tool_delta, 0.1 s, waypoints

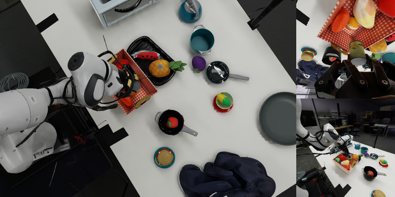R -60 1194 185, 51 86 -11, 21 0 98, 43. Camera 1375, 0 99 11, 100 0 0

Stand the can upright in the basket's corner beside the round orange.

R497512510498500498460
